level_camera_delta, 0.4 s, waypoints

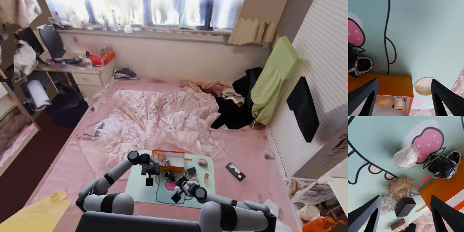R 75 1097 470, -15 90 41, -72 -38 58, 60. L -130 1058 529, -4 100 6, -100 -4 -3, 65. Camera 1197, 1 71 71, 100 -2 0

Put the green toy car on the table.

R596474484498501499502 L562507607513482503474
